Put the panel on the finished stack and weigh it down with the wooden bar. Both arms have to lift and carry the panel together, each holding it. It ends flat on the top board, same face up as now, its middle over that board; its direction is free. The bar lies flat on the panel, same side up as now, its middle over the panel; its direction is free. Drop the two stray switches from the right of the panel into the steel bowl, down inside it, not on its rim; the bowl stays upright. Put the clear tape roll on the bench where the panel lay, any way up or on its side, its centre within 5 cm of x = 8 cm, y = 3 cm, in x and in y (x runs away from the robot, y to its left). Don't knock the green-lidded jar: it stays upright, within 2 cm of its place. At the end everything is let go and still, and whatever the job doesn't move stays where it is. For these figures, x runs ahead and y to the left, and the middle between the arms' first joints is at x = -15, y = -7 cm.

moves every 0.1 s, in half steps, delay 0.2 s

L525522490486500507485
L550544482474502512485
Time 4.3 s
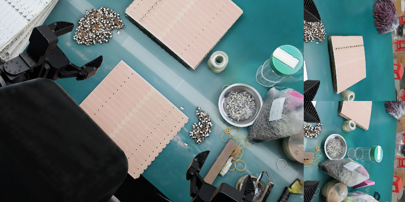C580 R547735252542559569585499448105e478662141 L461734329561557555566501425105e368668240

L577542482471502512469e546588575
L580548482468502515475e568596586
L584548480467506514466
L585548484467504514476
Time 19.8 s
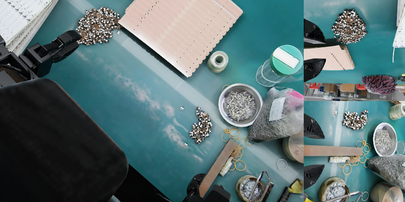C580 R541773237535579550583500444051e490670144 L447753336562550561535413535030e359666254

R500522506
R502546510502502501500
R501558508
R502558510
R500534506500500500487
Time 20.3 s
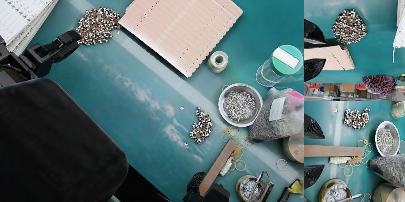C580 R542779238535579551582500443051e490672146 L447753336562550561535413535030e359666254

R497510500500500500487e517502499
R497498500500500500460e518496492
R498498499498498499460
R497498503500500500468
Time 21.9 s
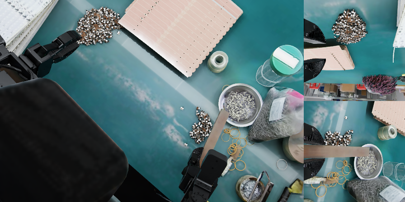C580 R537767261526580555590500457026e501680153 L447753336562550561535413535030e359666254

R482486639501470498490
R481484640504470498490
R481486637503470497490
R479488636501470498490
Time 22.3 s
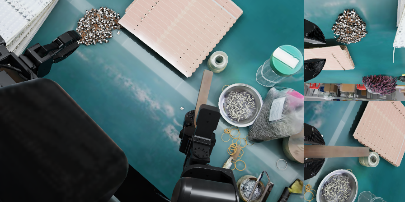C580 R532765287513579559598501478026e513691172 L447753336562550561535413535030e359666254

R481486637501470498490
R485486636501472498490
R482486636501472498490
R483494632501472498490
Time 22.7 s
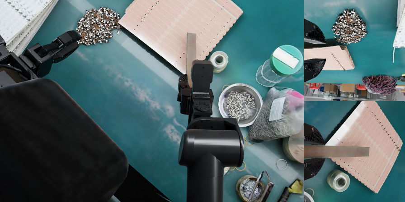C580 R527764314500579561600501499026e524694196 L447753336562550561535413535030e359666254

R484502627501474498490
R491530596500484497490
R495554567500492497490e501470584
R498556527e502478549
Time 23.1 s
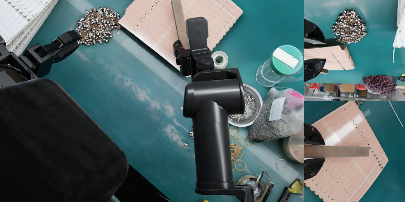C580 R523764340488578561598501518026e529690221 L447753336562550561535413535030e359666254

R508540509
R502516504500500497525
R497504500498498499525
R500498500500500500522e511494502
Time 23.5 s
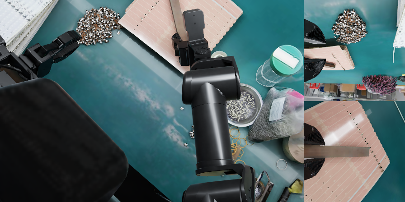C580 R522773346488579560598500520027e529686231 L447753336562550561535413535030e359666254

R500500500500500500509e511494502
R504502498
hold
hold
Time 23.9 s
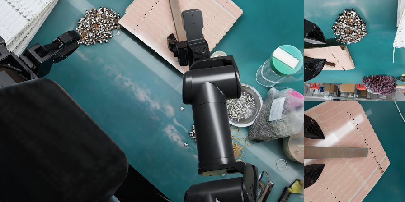C580 R522772346488579560598500520049e530686231 L447753336562550561535413535030e359666254

hold
hold
hold
hold
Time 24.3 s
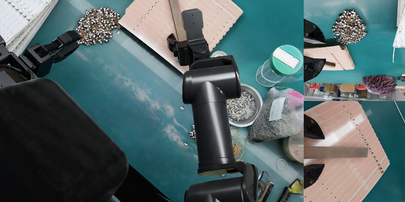C580 R522772346487579560598500520049e530686231 L447753336562550561535413535030e359666254

R507470495497494495500
R512438492492488491500
R533430484486470477509
R552446468478454467509
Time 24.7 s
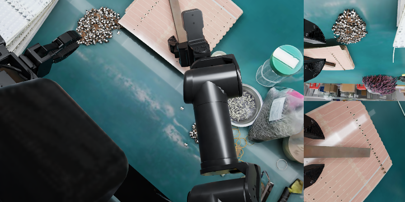C580 R523768344488582556597498524049e535683232 L447753336562550561535413535030e359666254

R571476458475448459516
R575494457473448458511
R573506450470448458516
R577506451472448457512
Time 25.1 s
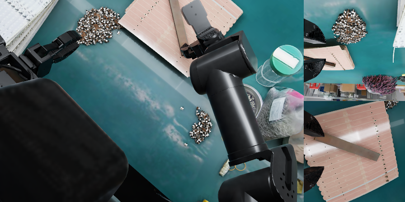C580 R535762335493593537580483558064e546672236 L447753336562550561535413535030e359666254

R567504457476456463514
R554504462478464470509
R531502479488480484506
R511500496497494495500
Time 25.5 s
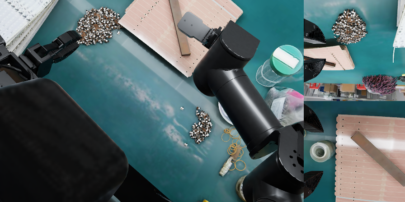C580 R547764327507598521555479581078e552663241 L447753336562550561535413535030e359666254

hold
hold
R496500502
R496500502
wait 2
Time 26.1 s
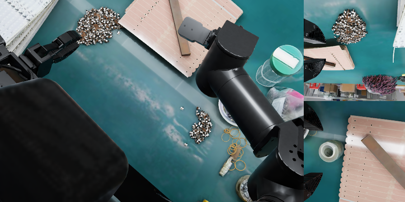C580 R549764325511598518549479584082e552661243 L447753336562550561535413535030e359666254

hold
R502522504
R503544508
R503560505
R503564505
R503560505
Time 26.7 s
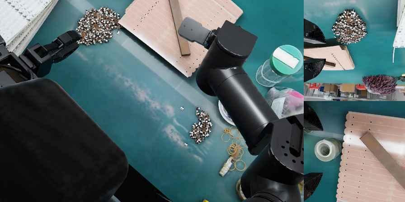C580 R550770327511598518549479585082e548664245 L447753336562550561535413535030e359666254

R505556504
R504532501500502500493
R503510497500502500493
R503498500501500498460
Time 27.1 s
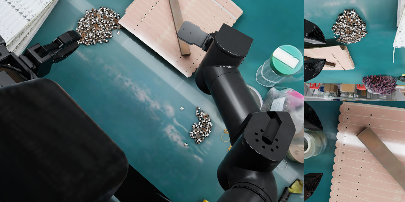C580 R550780329510598518549479585082e541667248 L447753336562550561535413535030e359666254

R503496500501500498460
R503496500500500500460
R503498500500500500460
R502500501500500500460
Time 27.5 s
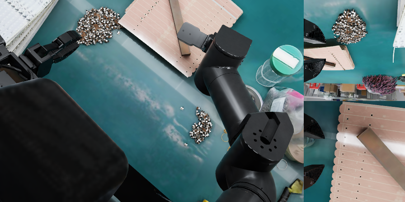C580 R550780328511598518549479585046e540668248 L447753336562550561535413535030e359666254

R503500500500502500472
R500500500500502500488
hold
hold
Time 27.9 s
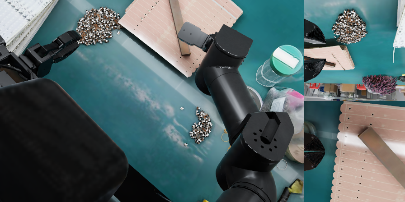C580 R551780328511598518549479585000e540668248 L447753336562550561535413535030e359666254

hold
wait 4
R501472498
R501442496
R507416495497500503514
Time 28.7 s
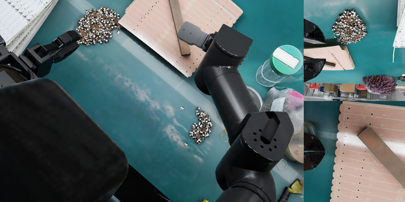C580 R550779328511598518550479584000e541667248 L447753336562550561535413535030e359666254

R508408491495502506510
R513434488493504505526
R514466481493504505519
R512490474490504505532
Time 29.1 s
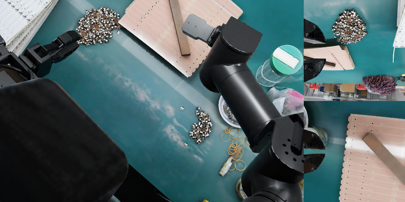C580 R551763325508599513552485584013e551661244 L447753336562550561535413535030e359666254

R517498472490504505523
R517502472490504505533
R519504469490504505524
R517504472490504505534
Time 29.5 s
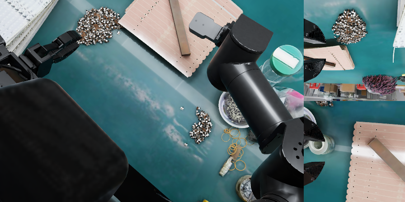C580 R552763320504600507555492583044e554659243 L447753336562550561535413535030e359666254

R517504472490506505524
R514502483495504503515e502506491
R511500494500500500506e501506493
hold
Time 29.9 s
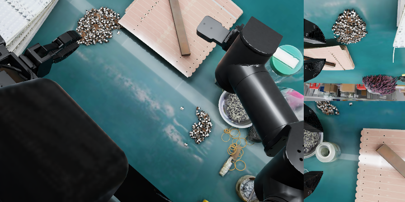C580 R555763315500600500557499582079e555658242 L447753336562550561535413535030e359666254

hold
hold
hold
R498524499
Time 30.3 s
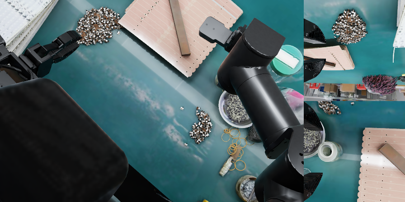C580 R556763314500600501558499582082e555659242 L447753336562550561535413535030e359666254

R498546499
R501560496
R503562497
R501560496
R501556496
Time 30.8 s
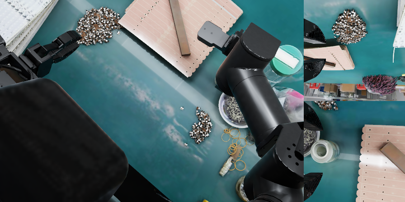C580 R555772315500600501557499582082e550663243 L447753336562550561535413535030e359666254

R503532497497502500493
R503508497498502499493
R503496500498500499460
R502494501500500500460
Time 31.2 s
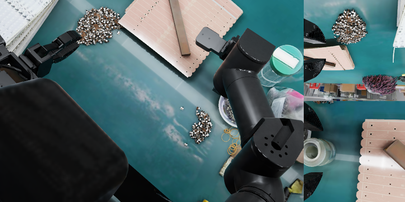C580 R555781314500600500558500582077e544667246 L447753336562550561535413535030e359666254

R503496503501500498460
R502498501500500500460
R502498501500500500460
R502498501500500500460
